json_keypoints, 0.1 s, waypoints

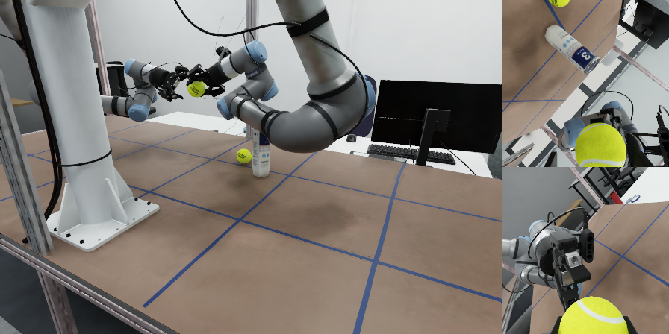R 449 -54 351, 1 88 -47, 67 -36 -66, 68. L 450 -23 351, -2 -98 -21, 66 -17 73, 88. Camera -507 -817 520, 81 44 -38, 48 -88 1
{"right": {"points": [447.7, -159.7, 407.5, 419.7, -38.1, 380.0, 478.2, -69.4, 322.4]}, "left": {"points": [451.6, 94.6, 375.9, 485.4, -31.7, 390.0, 413.9, -13.8, 311.7]}}

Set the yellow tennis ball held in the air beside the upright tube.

{"right": {"points": [447.5, -163.7, 411.0, 432.8, -49.4, 369.5, 465.3, -67.3, 337.5]}, "left": {"points": [453.1, 99.5, 377.4, 487.0, -26.8, 390.3, 415.6, -8.4, 312.5]}}
